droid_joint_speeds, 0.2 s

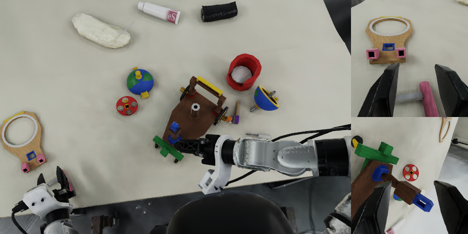R joints -102 -69 104 -42 -13 10 13, 242 9 131, 33 73 -60, 3 63 78, 46. L joints 22 67 -19 -6 -66 -40 27, 239 344 47, 92 31 -23, 33 -94 4, 39. Camera 94 49 686, 37 -5 -93, -13 -99 0

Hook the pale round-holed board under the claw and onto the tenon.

[0.23, -0.01, -0.01, -0.11, 0.08, 0.25, -0.25, 0.44, -0.04, -0.04, 0.08, 0.37, -0.32, 0.02, -0.32, 0.50]
